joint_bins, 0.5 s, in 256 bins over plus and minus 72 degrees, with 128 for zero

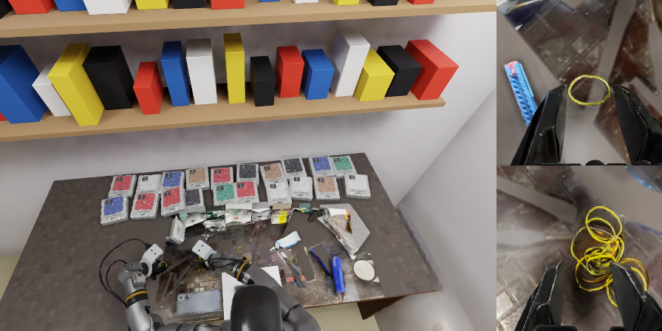R joints -87 24 57 67 60 39 1, 298 221 25, 33 56 -76, 86 -50 0, 35. L joints -14 76 4 32 -17 23 -76, 259 372 46, 45 -33 -83, -57 -82 1, 34. Camera -84 19 1079, 64 2 -77, 3 -100 0

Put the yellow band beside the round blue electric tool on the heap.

134 102 118 79 140 155 108 109 128 128 128 128 128 128 128 100
